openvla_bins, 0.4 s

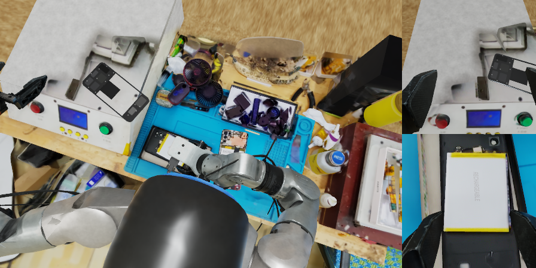R -47 55 683, -54 -13 83, 47 -87 16, 60. L -330 -111 465, 28 -68 68, 94 33 -6, 82. Camera 702, 0 -19 -98

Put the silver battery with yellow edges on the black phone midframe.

129 118 101 127 122 128 145 128 128 128 128 128 128 255
